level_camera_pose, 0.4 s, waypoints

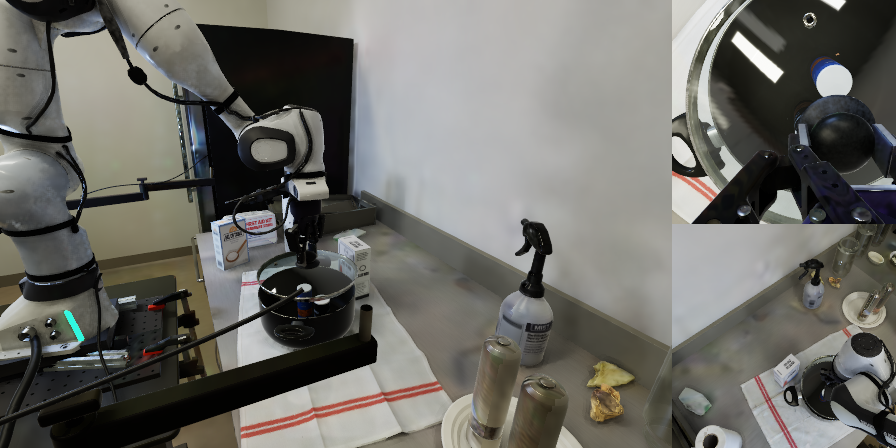R -70 372 734, 0 100 -1, 47 1 88, 46. Camera 564, 0 36 93, 100 0 0
R483593434500600499547501588046

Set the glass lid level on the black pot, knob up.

R482597435505600508547491588006
